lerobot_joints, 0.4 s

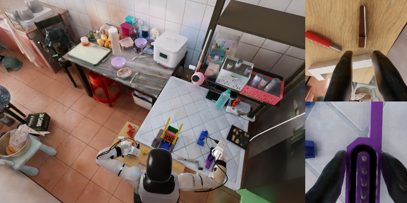R joints -23 -69 4 29 90 55 -18, 261 -405 50, 41 -23 -88, -53 -85 -2, 42. L joints -99 92 -114 -37 -12 42 -52, 196 220 57, 1 9 -100, -98 17 1, 25. Camera -139 36 1199, 57 3 -82, 8 -100 2
{"right_j1.pos": -23.0, "right_j2.pos": -68.5, "right_j3.pos": 4.4, "right_j4.pos": 29.3, "right_j5.pos": 89.7, "right_j6.pos": 54.7, "right_j7.pos": -18.4, "right_grip.pos": 51, "left_j1.pos": -99.1, "left_j2.pos": 91.6, "left_j3.pos": -114.4, "left_j4.pos": -36.5, "left_j5.pos": -12.4, "left_j6.pos": 41.7, "left_j7.pos": -52.3, "left_grip.pos": 30}

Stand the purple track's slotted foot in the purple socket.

{"right_j1.pos": -7.8, "right_j2.pos": -69.3, "right_j3.pos": -6.9, "right_j4.pos": 10.5, "right_j5.pos": 99.2, "right_j6.pos": 49.7, "right_j7.pos": -25.2, "right_grip.pos": 0, "left_j1.pos": -99.0, "left_j2.pos": 93.3, "left_j3.pos": -113.2, "left_j4.pos": -36.7, "left_j5.pos": -15.1, "left_j6.pos": 40.2, "left_j7.pos": -50.9, "left_grip.pos": 50}
